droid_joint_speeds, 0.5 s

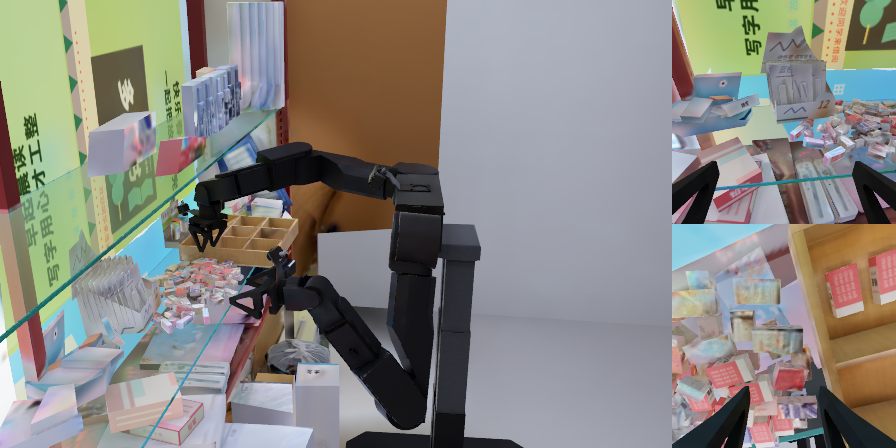R joints -94 19 97 -66 -110 -69 70, 701 -149 72, 11 -1 -99, -39 -92 -4, 51. L joints 4 -20 17 136 33 -2 -58, 496 280 142, 98 -15 -9, -15 -99 0, 99. Torso joints 100. Base. Camera 162 1639 806, 9 -94 -34, -100 -9 0

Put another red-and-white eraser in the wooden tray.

[0.01, -0.32, -0.12, 0.00, -0.07, -0.64, -0.08, 0.48, 0.00, 0.00, 0.00, 0.00, 0.00, 0.00, 0.00, 0.01, 0.000, 0.000, 0.000, 0.003]
